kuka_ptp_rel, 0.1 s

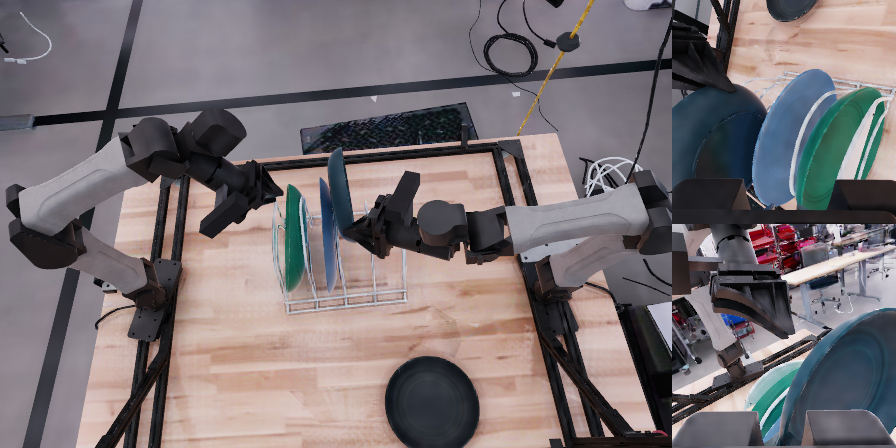R joints -9 78 61 7 24 18, 43 -21 283, 38 91 -16, 88 -41 -24, 5. L joints 33 85 96 -69 23 94, 120 120 306, -16 -61 -78, -27 78 -56, 19. Camera -298 -56 1028, 43 7 -90, 0 -100 -8

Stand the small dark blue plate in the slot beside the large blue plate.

R: PTP_REL {A1 0.75, A2 -0.11, A3 -1.81, A4 0.93, A5 0.55, A6 1.77}
R: GRIP(0.0)
L: GRIP(19.2)
